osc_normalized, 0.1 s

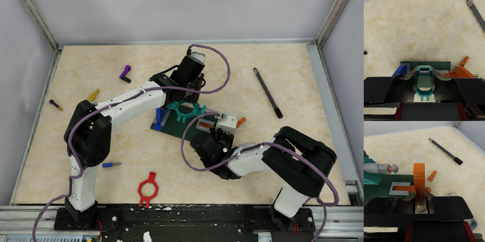R 293 -149 56, 91 -30 -30, -31 -95 2, 16. L 408 -30 120, 65 -23 -72, -33 -94 0, 32. Camera -167 -35 953, 49 4 -87, 1 -100 -4

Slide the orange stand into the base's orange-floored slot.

[0.000, 0.000, 0.000, 0.004, -0.002, 0.000, 1.00, 0.000, 0.000, 0.000, 0.000, 0.000, 0.000, 1.00]
